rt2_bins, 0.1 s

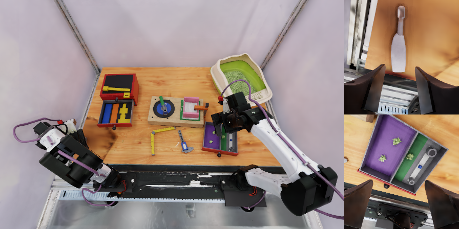R 221 -227 137, 39 12 -91, 31 -95 0, 86. L 143 493 54, 32 8 -94, 34 -94 4, 52. Camera -115 11 854, 50 2 -86, 2 -100 -2

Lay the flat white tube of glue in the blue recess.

0 128 128 128 128 128 128 1 128 128 124 128 128 128 103
